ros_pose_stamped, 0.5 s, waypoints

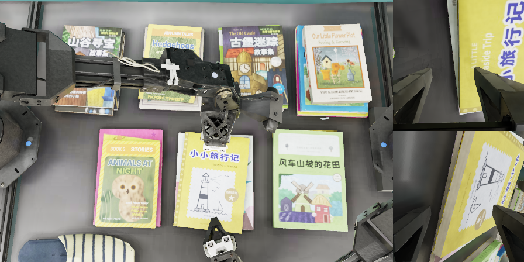R -187 -30 32, 77 24 -59, 56 21 81, 59. L 37 -26 40, -12 1 -99, -99 9 12, 39. Camera -169 0 809, 25 2 -97, 2 -100 -2
right_pose: {position: {x: -0.1874, y: -0.0295, z: 0.0325}, orientation: {x: 0.517, y: 0.727, z: 0.359, w: 0.273}}
right_gripper: {position: 0.0586}
left_pose: {position: {x: 0.0372, y: -0.0263, z: 0.0400}, orientation: {x: 0.672, y: -0.738, z: -0.045, w: 0.042}}
left_gripper: {position: 0.0391}

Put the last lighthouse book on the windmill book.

right_pose: {position: {x: -0.1916, y: -0.0222, z: 0.0302}, orientation: {x: 0.523, y: 0.730, z: 0.361, w: 0.254}}
right_gripper: {position: 0.0592}
left_pose: {position: {x: 0.0327, y: -0.0321, z: 0.0452}, orientation: {x: 0.670, y: -0.740, z: -0.037, w: 0.047}}
left_gripper: {position: 0.0383}
